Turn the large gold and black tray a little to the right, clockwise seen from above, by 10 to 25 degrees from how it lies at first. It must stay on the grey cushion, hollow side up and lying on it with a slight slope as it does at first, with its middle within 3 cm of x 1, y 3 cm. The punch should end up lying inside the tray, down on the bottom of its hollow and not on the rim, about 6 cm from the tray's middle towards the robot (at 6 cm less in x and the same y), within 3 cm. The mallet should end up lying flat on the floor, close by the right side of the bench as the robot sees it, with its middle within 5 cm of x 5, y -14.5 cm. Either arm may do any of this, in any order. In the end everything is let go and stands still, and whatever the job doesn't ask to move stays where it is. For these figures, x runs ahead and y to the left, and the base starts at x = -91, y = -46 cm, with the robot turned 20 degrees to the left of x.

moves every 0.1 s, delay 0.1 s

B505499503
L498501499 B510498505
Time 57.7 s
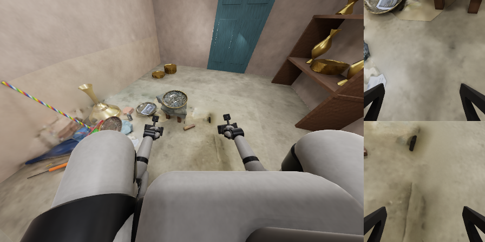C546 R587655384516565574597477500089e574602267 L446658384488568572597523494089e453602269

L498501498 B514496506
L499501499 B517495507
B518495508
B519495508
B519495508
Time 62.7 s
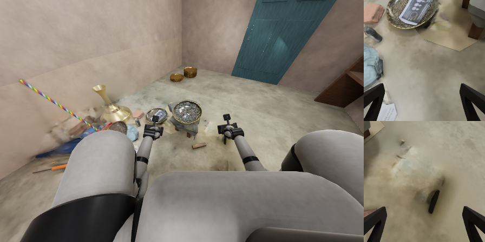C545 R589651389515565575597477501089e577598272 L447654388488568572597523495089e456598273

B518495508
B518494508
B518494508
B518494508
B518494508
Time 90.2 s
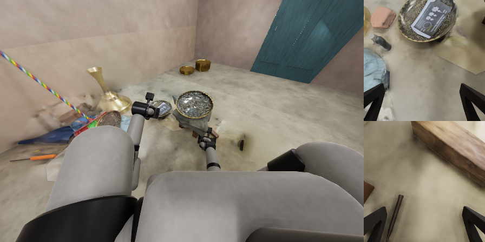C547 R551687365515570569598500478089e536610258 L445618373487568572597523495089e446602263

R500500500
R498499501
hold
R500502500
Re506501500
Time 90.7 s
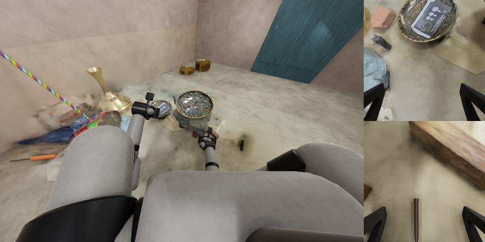C547 R551687365516570569598500478089e534609258 L445618373487568572597523495089e446602263

R501502499e506502499
R502502499
R502502500
hold
hold
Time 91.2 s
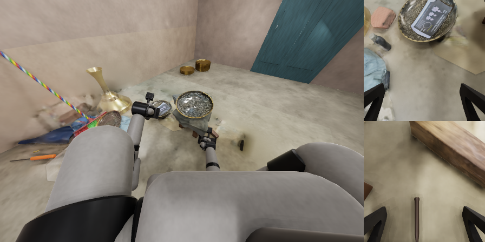C547 R551687365515571569598500478089e535610258 L445618373487568572597523495089e446602263

hold
hold
hold
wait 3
R499502500
R500503500
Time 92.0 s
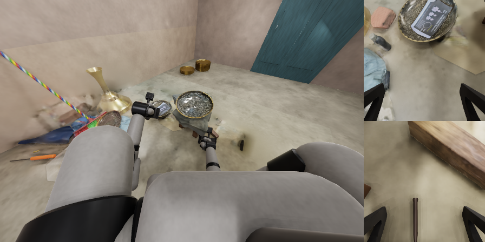C547 R551687365516571569598500478089e535610258 L445618373487568572597523495089e446602263

R500503500
R501502500
R501502500
R501503500e494499502
R501504500e494499502
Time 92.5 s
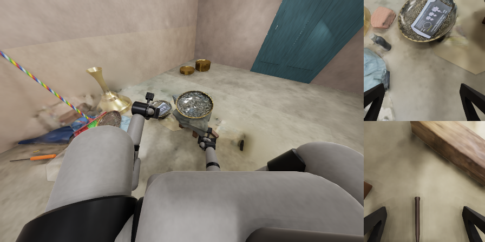C547 R551688365516571569598500478089e535610259 L445618373487568572597523495089e446602263

R500500500
R500500500
hold
R498502500
R498502500
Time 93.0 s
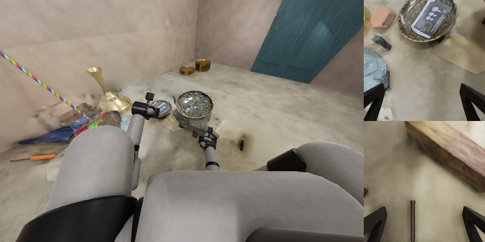C547 R552687365517570569597499477089e534609259 L445618373487568572597523495089e446602263

R498503500500500500460
R499503499500500500460
R500503499500500500460
R501501500501500500460
R501501501501500500462
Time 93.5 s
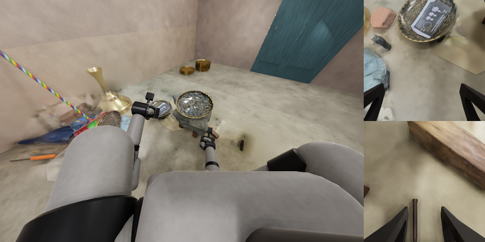C547 R551687365516571569598500478030e534609259 L445618373487568572597523495089e446602263

R501500502501500500478
hold
hold
hold
hold
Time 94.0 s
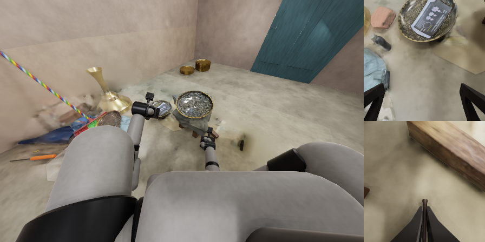C547 R552687365516570569597500478005e534609259 L445618373487568572597523495089e446602263

hold
R512498499499498500496
R524495499498495500496
R538479499496490499496
R543468498495486499496
R529476500498491498496e526509491 Le500501500
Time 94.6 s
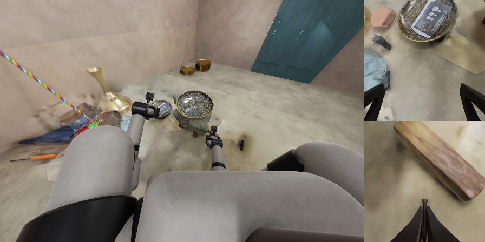C547 R561681365507573568599501488005e539611256 L445618373487568572597523495089e446602263

R514468500498494499496
R505450500497492501496
R508434502499493499496
R506432503500494498496
R497434503500494499496
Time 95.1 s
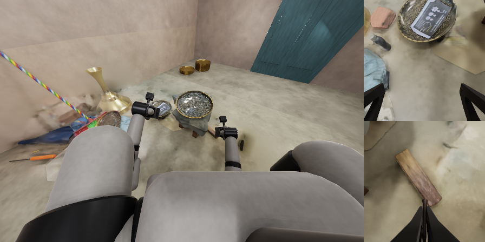C547 R568657365499575566600500501005e550614253 L445618373488568572597523495089e446602263

R497435502499495499496
R490435505502497499496
R485433507505499499496
R476439508506500499496
R471442510506501499496
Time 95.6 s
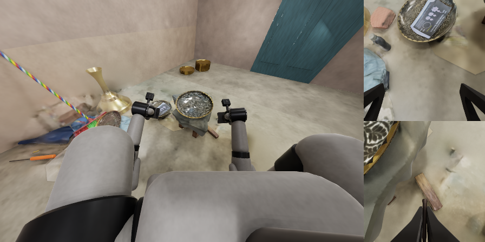C547 R562624367495573568600501507005e556611260 L445618373488568572597523495089e446602263

R457455515506502500496
R448464520507502500496
R439482521506501500496
R439492523506502500496
R438501523505502501496
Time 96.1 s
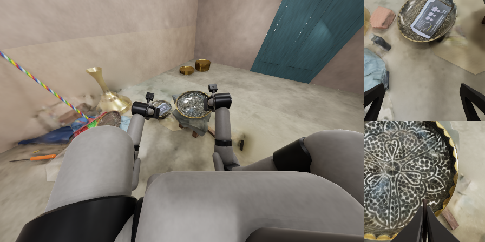C547 R538604376497564577600498505005e542605269 L445618373488568572597523495089e446602263

R439509521504502502496
R453524518
R465537515
R482539509
R489533504
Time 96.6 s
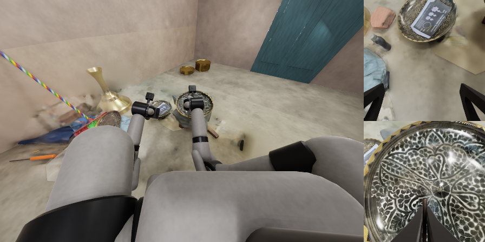C547 R513614387498560580600498504005e525599270 L445618373488568572597523495089e446602263

R496520504
R497515503
R499509501
R499504499
hold
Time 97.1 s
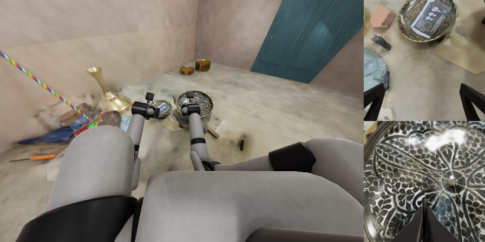C547 R512622388498560580600498504005e524599269 L445618373488568572597523495089e446602263

hold
R500503500
R500505500
R500506500
R500507500
R500506500
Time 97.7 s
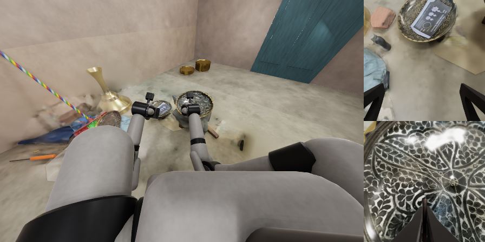C547 R512623389498560580600498504005e524599269 L445618373488568572597523495089e446602263

R500506499
R500505500
R500507500
R500507499
R499505500
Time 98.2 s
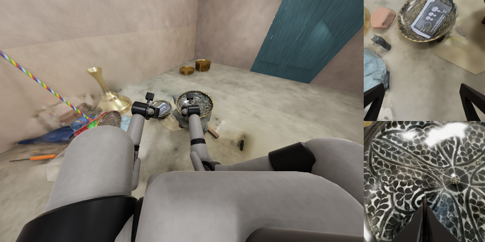C547 R512625389498560580600498504005e524599269 L445618373488568572597523495089e446602263

R500505500e505503502
R500506499e506503502
R500500500500500500496
R500500500
hold
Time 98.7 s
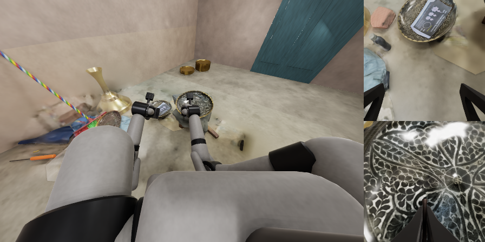C547 R511625389497560580600500503005e525599269 L445618373488568572597523495089e446602263

R500502499
R500501499500500500518
R500500499500500500518
R501501499500500500513
hold
R500492499
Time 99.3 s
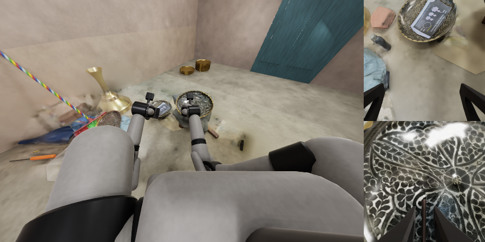C547 R511625389497559580600500503021e525599269 L445618373488568572597523495089e446602263

R500483498
R500468493
R500457488
R501456484
R503464480
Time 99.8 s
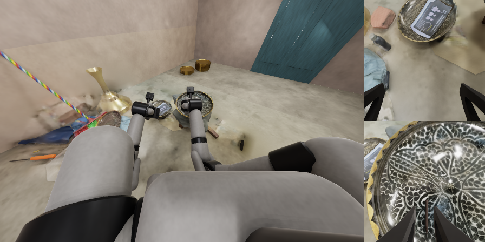C547 R510611385496559580600501504021e524599269 L445618373488568572597523495089e446602263

R504483487
R503497496
R504507499
R503506499
R503505499
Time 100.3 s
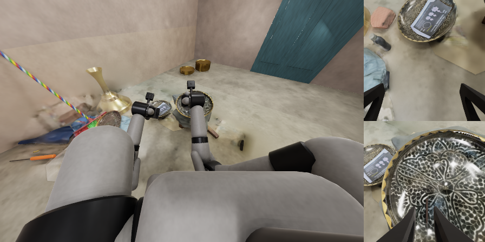C547 R511602381496558581600501504021e524599269 L445618373488568572597523495089e446602263

R502505499
R501504499
R501503499
R501503500
R501502500
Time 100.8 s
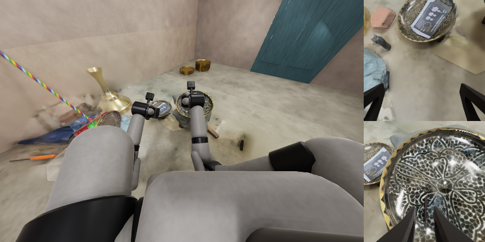C547 R511603381497559581600501504021e524599269 L445618373488568572597523495089e446602263

hold
hold
hold
hold
hold
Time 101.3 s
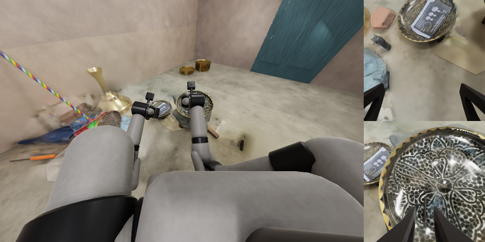C547 R511603381497559581600501503021e524599269 L445618373488568572597523495089e446602263

hold
hold
hold
hold
hold
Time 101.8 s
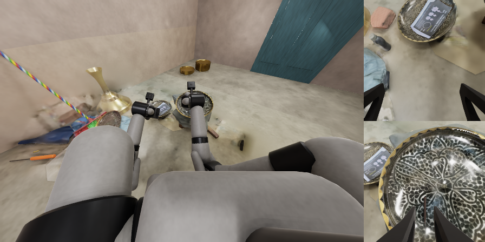C547 R511603381497559581600500503021e524599269 L445618373488568572597523495089e446602263

hold
hold
hold
hold
hold
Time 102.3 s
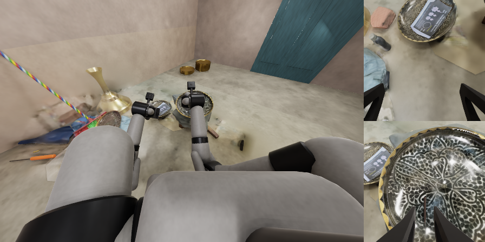C547 R511603381497559581600500503021e524599269 L445618373488568572597523495089e446602263

done
